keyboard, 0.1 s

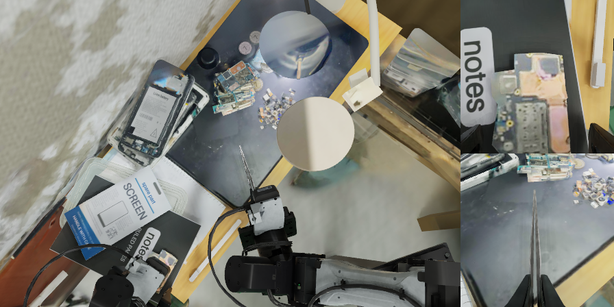R 47 893 84, -25 49 84, 96 -1 29, 7. L -150 907 -77, 29 86 42, 85 -3 -53, 75. Camera 960, 0 98 18, 100 0 0

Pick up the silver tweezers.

R> a3 r1 s4 q4 x7 L> a1 r7 w3 e3
